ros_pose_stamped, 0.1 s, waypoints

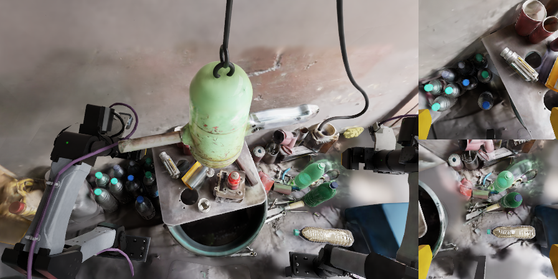R 271 -403 314, 46 1 -89, 2 -100 0, 93. L 266 334 283, 53 -7 -85, -10 -99 2, 93. Camera -100 47 947, 53 3 -85, 9 -100 2
right_pose: {position: {x: 0.2712, y: -0.4032, z: 0.3138}, orientation: {x: -0.971, y: -0.008, z: -0.237, w: 0.002}}
right_gripper: {position: 0.0930}
left_pose: {position: {x: 0.2659, y: 0.3338, z: 0.2833}, orientation: {x: 0.960, y: -0.046, z: 0.276, w: 0.022}}
left_gripper: {position: 0.0930}

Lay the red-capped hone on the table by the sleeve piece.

left_pose: {position: {x: 0.2581, y: 0.2862, z: 0.2657}, orientation: {x: 0.939, y: -0.049, z: 0.338, w: 0.036}}
